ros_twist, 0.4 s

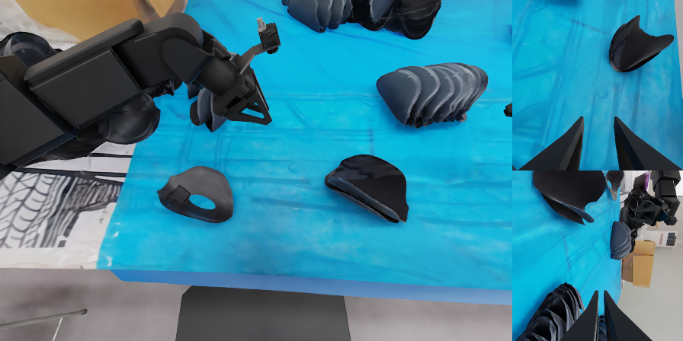R 490 -397 181, 16 88 -45, 13 43 89, 6. L 515 12 146, -5 -68 -73, -98 -12 17, 31. Base. Camera 217 25 451, 50 0 -86, 0 -100 0

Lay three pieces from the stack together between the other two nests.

right_twist: {linear: {x: 0.000, y: 0.000, z: 0.001}, angular: {x: 0.00, y: 0.00, z: 0.00}}
right_gripper: {position: 0.006}
left_twist: {linear: {x: 0.071, y: 0.091, z: -0.001}, angular: {x: -0.04, y: 0.20, z: 0.39}}
left_gripper: {position: 0.032}
cmd_vel: {linear: {x: 0.000, y: 0.000}, angular: {z: 0.000}}
